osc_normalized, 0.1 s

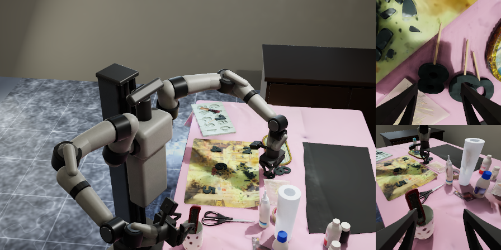R 421 -270 234, 18 95 -27, 98 -19 1, 57. L 434 349 33, -1 10 -99, 15 98 10, 54. Base. Camera 1007 -1072 1285, -48 67 -56, 81 58 0

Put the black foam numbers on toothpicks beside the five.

[0.000, 0.000, 0.000, 0.000, 0.000, 0.000, -0.28, -0.039, -0.001, 0.025, -0.041, 0.014, 0.092, -0.23, 0.000, 0.000, 0.000]
